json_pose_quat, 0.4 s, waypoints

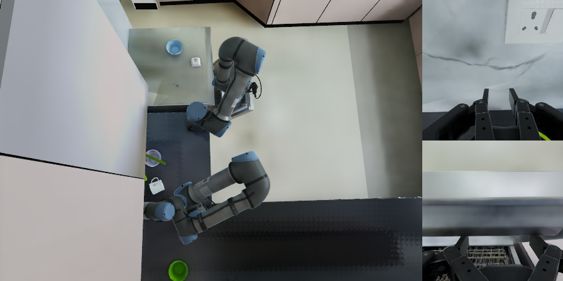R -316 -556 630, -1 0 -100, -3 100 0, 88. L 374 222 1161, 85 -2 -52, -2 -100 2, 32. Camera -76 141 2418, 0 -20 -98, -100 2 0
{"right": {"position": [-0.316, -0.556, 0.630], "rotation": [0.004, 0.016, -1.000, -0.002], "gripper": 0.088}, "left": {"position": [0.374, 0.222, 1.161], "rotation": [0.012, 0.873, -0.004, 0.488], "gripper": 0.032}}

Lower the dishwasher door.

{"right": {"position": [-0.337, -0.556, 0.616], "rotation": [0.001, 0.015, -1.000, -0.002]}}
